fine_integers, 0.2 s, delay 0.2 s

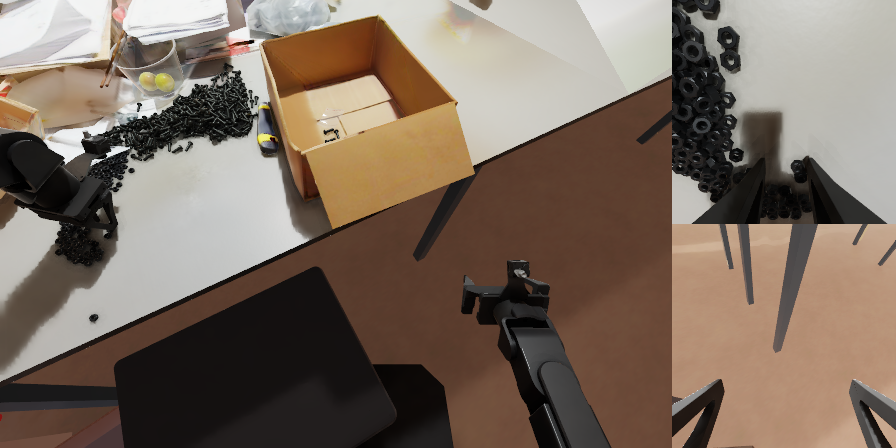R 421 -292 -135, 82 -11 -56, -3 -99 14, 99. L 472 426 18, 1 0 -100, -21 -98 -1, 32. Base. Camera 218 24 455, 50 1 -87, 0 -100 -1
42138,-29167,-13527,26559,535,13954,9924,47227,42621,1798,-31181,3356,-199,3207,0,0,0

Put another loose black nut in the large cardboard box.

42133,-29153,-13545,26565,548,13951,9924,47100,42153,1317,-31188,3544,-44,3200,0,0,-2
